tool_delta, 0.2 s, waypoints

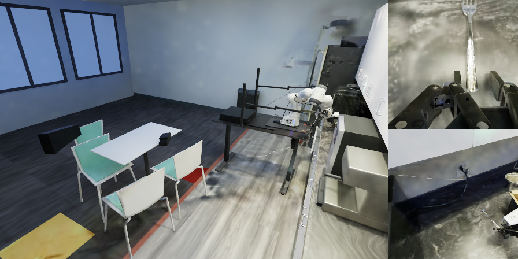R 1710 1025 2302, 51 81 -30, -49 -1 -87, 41. Camera 1048, 0 41 91, 100 0 0

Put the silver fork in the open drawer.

R495497506501500501495
